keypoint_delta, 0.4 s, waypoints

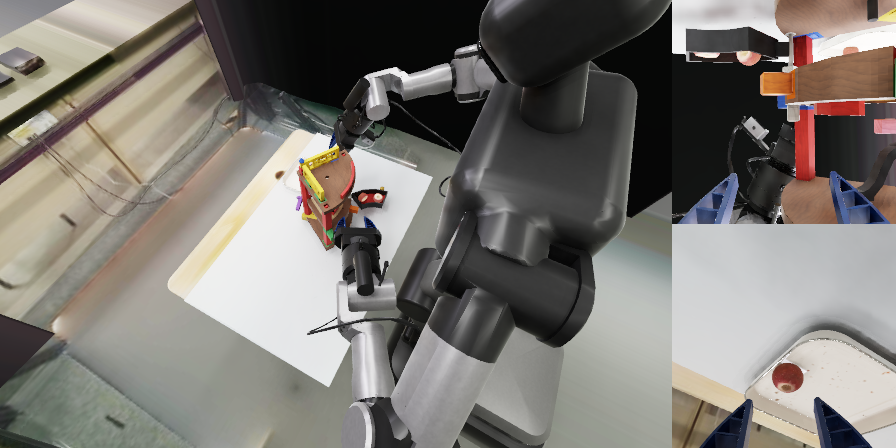R -20 822 792, -42 90 10, 13 17 -98, 36. L 51 740 458, -3 39 92, -100 -1 -3, 54. Camera 910, 0 86 51, 100 0 0

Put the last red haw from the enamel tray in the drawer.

R453521494499500504508505497 L500500500495500500504500500
